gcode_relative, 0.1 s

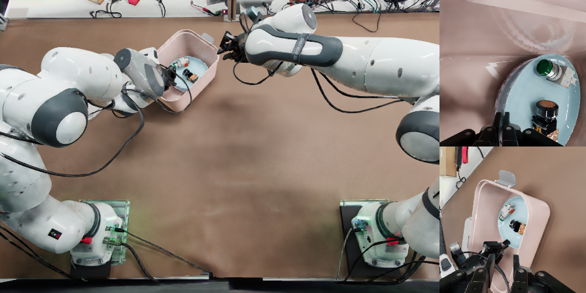R 571 40 254, 24 65 -72, -25 -68 -69, 24. L 579 259 55, 32 -26 -91, 70 -59 41, 2. Camera -46 37 1051, 32 2 -95, 0 -100 -2

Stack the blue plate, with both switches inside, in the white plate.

T1 G91 G1 X0.0 Y0.0 Z0.0 A0.0 B0.0 C0.0 S24.1
T2 G91 G1 X1.1 Y-0.1 Z-2.1 A0.0 B0.0 C0.0 S1.9
